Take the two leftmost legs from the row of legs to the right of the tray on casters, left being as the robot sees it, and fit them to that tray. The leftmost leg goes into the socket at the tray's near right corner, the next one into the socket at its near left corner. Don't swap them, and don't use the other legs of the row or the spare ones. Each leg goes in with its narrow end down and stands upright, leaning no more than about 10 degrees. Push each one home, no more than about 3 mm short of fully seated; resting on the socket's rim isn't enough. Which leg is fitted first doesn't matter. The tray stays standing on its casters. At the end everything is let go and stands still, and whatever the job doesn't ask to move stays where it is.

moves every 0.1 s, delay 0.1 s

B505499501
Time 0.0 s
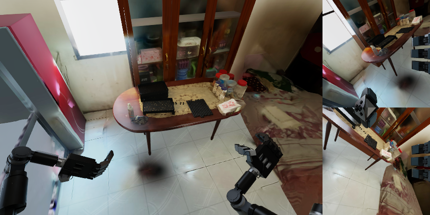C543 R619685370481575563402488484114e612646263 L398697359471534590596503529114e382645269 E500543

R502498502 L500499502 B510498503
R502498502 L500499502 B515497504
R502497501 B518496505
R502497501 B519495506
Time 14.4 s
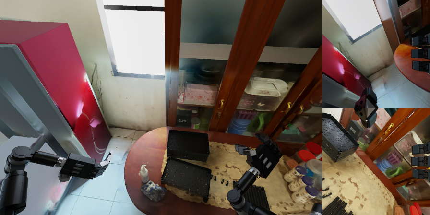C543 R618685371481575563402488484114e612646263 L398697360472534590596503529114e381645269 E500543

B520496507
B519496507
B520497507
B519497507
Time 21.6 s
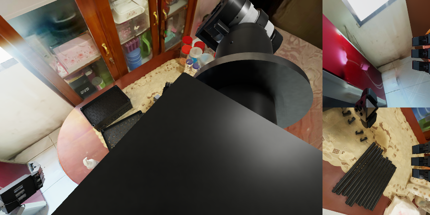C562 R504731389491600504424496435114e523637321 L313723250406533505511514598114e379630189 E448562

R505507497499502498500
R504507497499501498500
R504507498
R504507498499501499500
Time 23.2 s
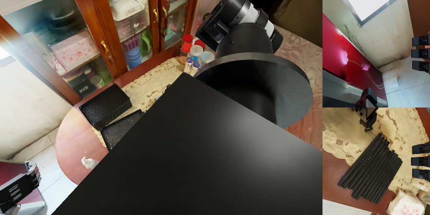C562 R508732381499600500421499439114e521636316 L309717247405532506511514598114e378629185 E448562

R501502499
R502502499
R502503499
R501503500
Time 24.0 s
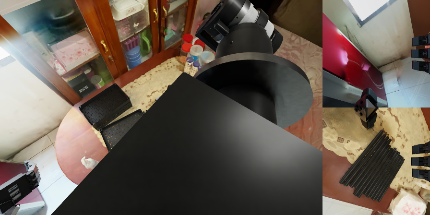C562 R509733380500600499420499440114e521636316 L309716247405532506511514598114e378630184 E448562

hold
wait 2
R501506503502500498460
R502511506503500496460
R502514507504499495460 L501503500
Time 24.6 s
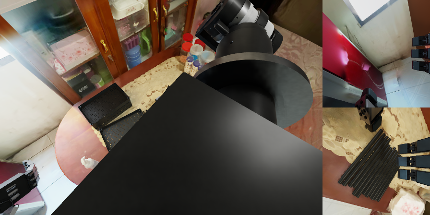C563 R512735382503600501420502440075e523639317 L311716248405532506511514598114e382634184 E448562

R502514507504499495460
R503514507504500495496 L501497500
R502514507504500495482 L501495500
R501509505502500497506 L501494500
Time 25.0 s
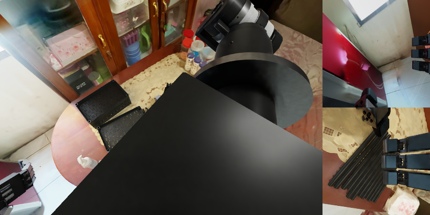C562 R513731385510599506421512440016e522639318 L311709249405532506511514598114e384636184 E448562

R501509505502499498500 L501492499
R502511506503499497500 L501490499
R502515506504500496500 L501493499
R502515506504500495500 L501494500
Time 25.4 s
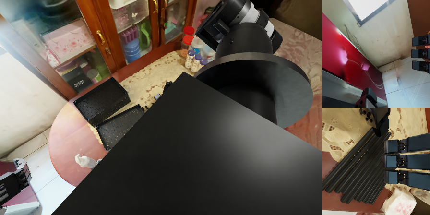C563 R516729386515598510423518439016e524641317 L314703245405532505510514599114e388638180 E448562

R502514506504499495500 L501494500
R502514506504500496500 L501493499
R501515504502500498500 L501492499
R501516503 L501492499
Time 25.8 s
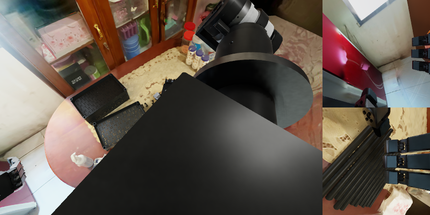C562 R514722390520597515424525440016e522638320 L312692247405532505510514599114e386635182 E448562

R501515502501500499500 L501490499
R501511501 L501491499
R500512500 L500493500
R500513500 L500492500
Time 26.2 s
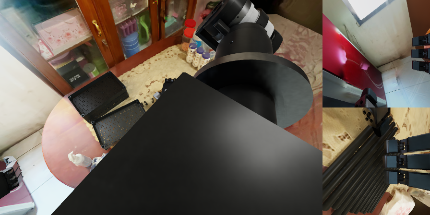C562 R514720391521597516425526440016e522637320 L313685247406533506511514598114e385634182 E448562

R499512499 L501495499
R497508498 L500495499
R496504494 L500495500
R496502490 L500495500
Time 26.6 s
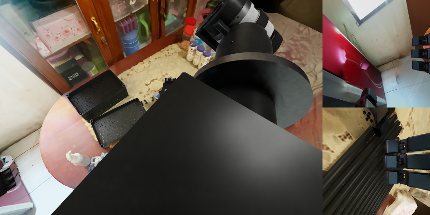C562 R515720396521596516424527440016e523638325 L314682254406533506511514598114e385634188 E448562

R500501488 L500495500
R505502487 L500496500
R507502487
R504501491
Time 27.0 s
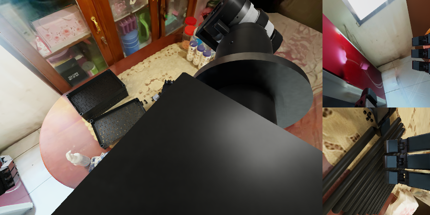C562 R515720391521596517425526440016e523637323 L314681254406533506511514598114e385634189 E448562

R504501492
R506501489
R507501486
R507501486
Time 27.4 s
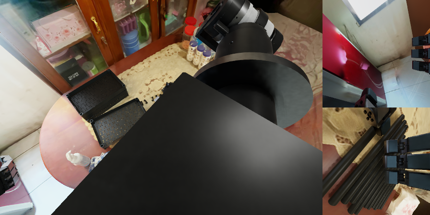C562 R517720387521596517425527440016e525637320 L314680254406533506511514598114e385634189 E448562

R504501491
R504501491
R505501489
R506501487
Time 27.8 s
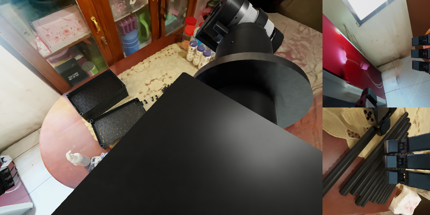C562 R519720382521596517425527440016e526637318 L314680254406533506511514598114e385634189 E448562

R506501487
R504501487
R502501486
R502502485
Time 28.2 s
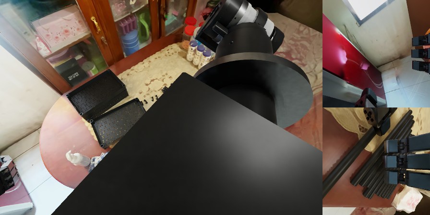C562 R521720377521596517425527440016e527637315 L314680254406533506511514598114e385634189 E448562

R502502485
R502501488
R501501488
R501501486
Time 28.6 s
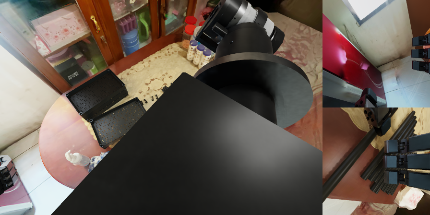C562 R523717367521596516424526441016e528635307 L314678252406533507512514598114e384633186 E448562

R500502485
R500502486
R500501490
R500502490
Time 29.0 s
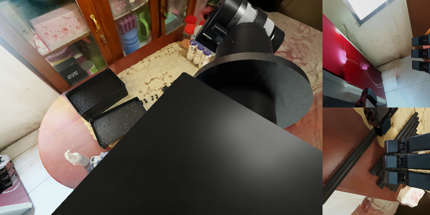C562 R522716362521596517424527441016e528634305 L314677252406533507512514598114e383632186 E448562

R500501488
R499496493500500499540
R499490500500500499540
R499486503500500500540
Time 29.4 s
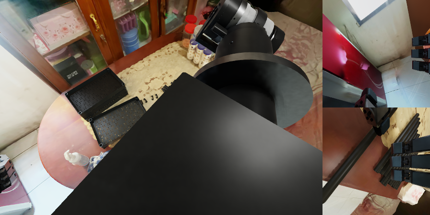C562 R523713359522596516424527441056e528632303 L313674252406532507512514598114e383631186 E448562

R499486503500500500540
R499489503500500500540
R498489505499500501523 L501503500
R497488507499500502507 L501504500
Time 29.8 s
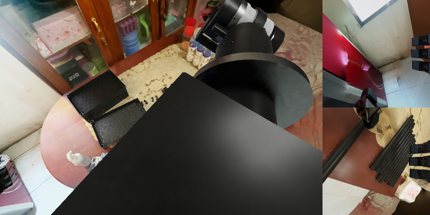C563 R520720355521596515424526440114e529640299 L310684246405532507511514598114e382638181 E448562

R496487508e575518497 L500503499e499505500
R497488508499500501500e584525496 L500504500e498512501
R498489502496498503500e570517496 L500508500e499511501
R500484509e540504499 L500506500
